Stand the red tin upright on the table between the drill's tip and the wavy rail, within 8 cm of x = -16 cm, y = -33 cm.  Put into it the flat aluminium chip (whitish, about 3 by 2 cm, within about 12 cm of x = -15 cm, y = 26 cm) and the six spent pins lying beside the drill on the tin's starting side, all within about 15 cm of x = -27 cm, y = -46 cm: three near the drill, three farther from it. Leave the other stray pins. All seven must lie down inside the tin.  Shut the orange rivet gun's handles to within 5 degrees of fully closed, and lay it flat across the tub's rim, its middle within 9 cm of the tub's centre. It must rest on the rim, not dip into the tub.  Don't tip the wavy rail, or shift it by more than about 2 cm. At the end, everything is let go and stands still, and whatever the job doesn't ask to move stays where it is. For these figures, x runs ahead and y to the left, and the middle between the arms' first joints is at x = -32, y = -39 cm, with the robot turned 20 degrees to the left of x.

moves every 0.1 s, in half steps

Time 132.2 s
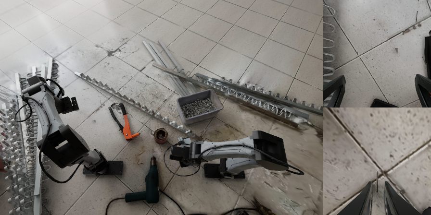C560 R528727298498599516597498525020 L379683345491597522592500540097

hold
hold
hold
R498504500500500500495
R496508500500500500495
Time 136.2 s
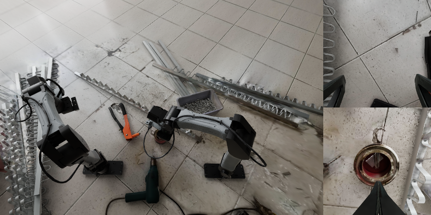C560 R499708326488599510543496590000 L379683345491597522592500540097

R472508509492486502500
R474508507492486502500
R478508505492486502500
R484508501492490502500
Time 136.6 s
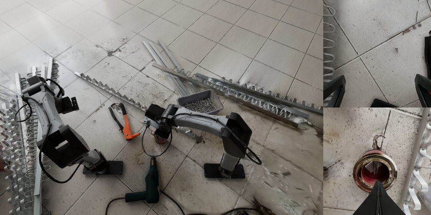C560 R497708328487599510539496592000 L379683345491597522592500540098

R488508497492492502500
R490508496492494502500
R490508496492494502500
R490508496492494502500
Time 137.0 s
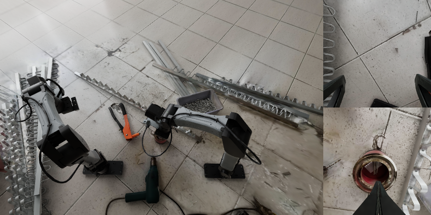C560 R497708328487599510538496592000 L379683345491597522592500540097

R490508496492496502500
R490508496492496502500
R490508496492496502500
R490508496492496502500
R490508496492496502500
R490508494492496502500
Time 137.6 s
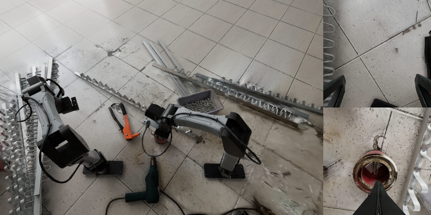C560 R496708328487599509538496593000 L379683345491597522592500540097

R490506496492496502500
R492504496494498502500
R494500498
R496502498
